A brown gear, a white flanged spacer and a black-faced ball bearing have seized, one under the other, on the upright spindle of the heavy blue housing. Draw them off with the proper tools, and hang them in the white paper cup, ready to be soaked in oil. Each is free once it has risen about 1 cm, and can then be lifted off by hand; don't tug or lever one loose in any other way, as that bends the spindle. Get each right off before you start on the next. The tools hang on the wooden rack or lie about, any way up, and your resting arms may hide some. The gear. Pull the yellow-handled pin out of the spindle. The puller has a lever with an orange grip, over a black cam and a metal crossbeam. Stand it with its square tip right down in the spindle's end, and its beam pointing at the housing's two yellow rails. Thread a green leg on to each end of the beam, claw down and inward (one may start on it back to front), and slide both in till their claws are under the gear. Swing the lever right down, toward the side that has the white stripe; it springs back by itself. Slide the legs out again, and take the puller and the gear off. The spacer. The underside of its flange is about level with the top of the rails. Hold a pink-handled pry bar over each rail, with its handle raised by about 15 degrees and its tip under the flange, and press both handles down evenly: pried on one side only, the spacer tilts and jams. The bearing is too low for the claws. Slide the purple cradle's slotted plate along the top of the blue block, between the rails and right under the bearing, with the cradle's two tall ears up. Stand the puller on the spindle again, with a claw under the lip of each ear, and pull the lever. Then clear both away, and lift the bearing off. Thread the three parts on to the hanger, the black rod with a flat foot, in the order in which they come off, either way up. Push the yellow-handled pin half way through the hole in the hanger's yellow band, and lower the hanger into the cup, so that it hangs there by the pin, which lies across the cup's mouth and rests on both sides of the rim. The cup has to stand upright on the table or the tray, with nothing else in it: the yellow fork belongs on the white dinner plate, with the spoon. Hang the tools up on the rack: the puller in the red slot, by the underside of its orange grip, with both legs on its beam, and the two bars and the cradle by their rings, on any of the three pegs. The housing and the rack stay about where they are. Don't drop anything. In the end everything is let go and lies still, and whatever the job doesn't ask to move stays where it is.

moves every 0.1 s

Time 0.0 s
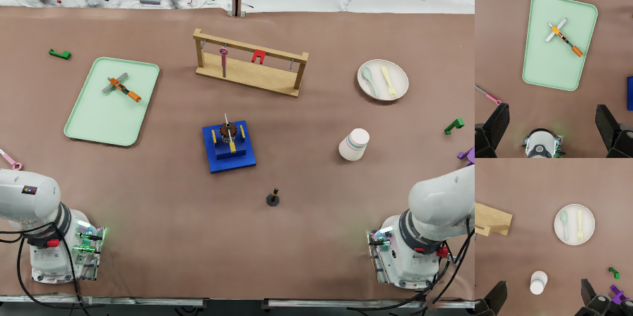C564 R622646447499600501600501509085e632602331 L386651440499600499600501503085e371601324

R498514493497500500500
R496529486494501500500
R493552475490501499500
R490569467487502499500
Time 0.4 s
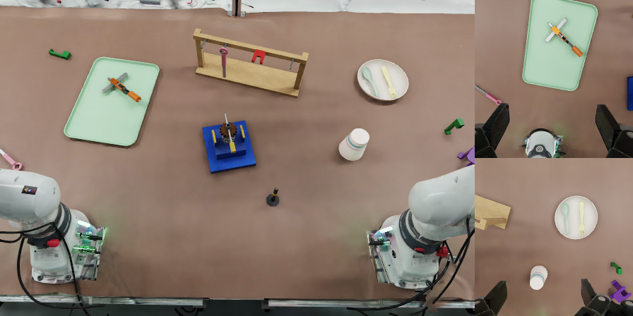C564 R622654444500600493600501510085e632602331 L386651440499600499600501503085e371601324

R488579461485503499500
R487583457485504499500
R487582455485504499500
R486581455485504499500
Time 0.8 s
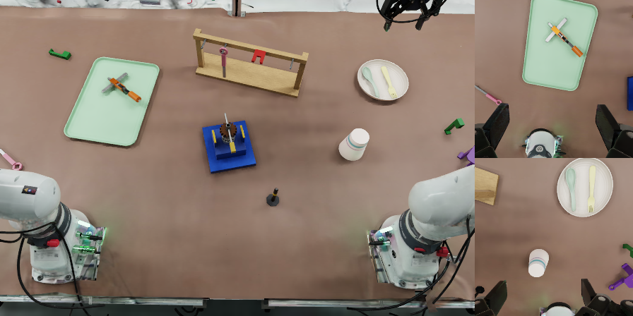C564 R619679432502597476600500508085e631602331 L386651440499600499600501503085e371601324

R485581456485504500500
R484581458485504500500
R484582459485504500500
R483582460485505499500
